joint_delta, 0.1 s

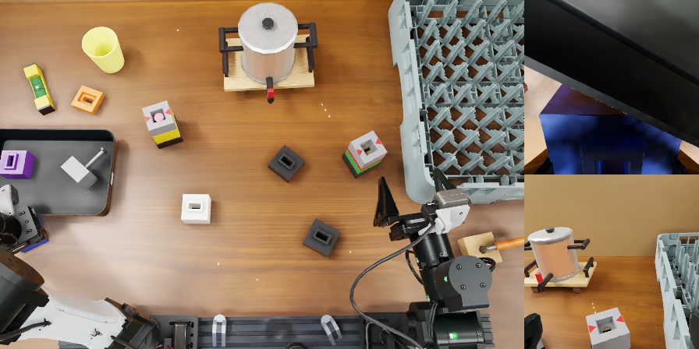R joints 2 1 1 -1 -7 4, 243 -219 196, 99 17 -4, 16 -98 -8, 93. L joints 55 105 59 -44 -1 26, 183 493 18, 0 0 -100, 46 -89 0, 52. Camera 33 24 898, 30 0 -95, -1 -100 -1

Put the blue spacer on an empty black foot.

L499479516483499499490
